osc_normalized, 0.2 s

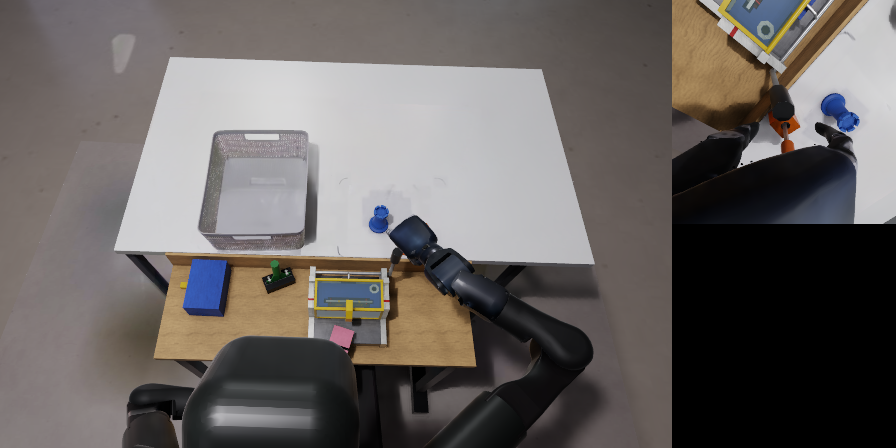R 482 -214 192, 18 3 -98, 74 65 15, 53, tips -18 87 169, -19 155 180, -22 93 113, -40 97 114, -58 100 109. L 255 -59 -7, 89 -26 -36, -29 -96 -2, 53, tips -12 100 158, -12 174 163, 3 107 105, 22 112 108, 41 115 108. Camera 29 -47 1141, 48 -1 -88, 2 -100 2

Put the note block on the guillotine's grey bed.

[-0.009, 0.006, -0.010, -0.006, 0.011, 0.001, -0.26, 0.000, 0.000, 0.000, 0.000, 0.000, 0.000, 0.000, 0.000, 0.000, 0.000, 0.000, 0.000, 0.000, 0.000, 0.000, 0.001, -0.020, -0.030, 0.005, 0.009, 0.020, 0.89, 0.000, 0.000, 0.000, 0.000, 0.000, 0.000, 0.000, 0.000, 0.000, 0.000, 0.000, 0.000, 0.000, 0.000, 0.000]
